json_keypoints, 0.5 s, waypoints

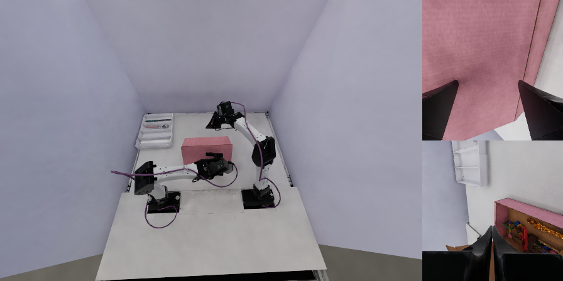R 416 14 231, 38 70 -60, 3 -66 -75, 0. L 196 -5 164, 70 -27 -66, -69 -1 -72, 87. Camera -167 16 957, 54 -3 -84, -3 -100 1
{"right": {"points": [370.3, -69.8, 303.1, 415.9, 20.8, 238.3, 416.4, 7.6, 223.3]}, "left": {"points": [112.5, 26.8, 243.8, 159.4, -6.0, 125.6, 233.3, -4.4, 202.8]}}

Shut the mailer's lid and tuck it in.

{"right": {"points": [370.2, -69.9, 303.0, 415.8, 20.8, 238.2, 416.3, 7.6, 223.2]}, "left": {"points": [115.8, 22.5, 194.0, 168.2, -8.8, 77.5, 239.0, -6.9, 158.6]}}
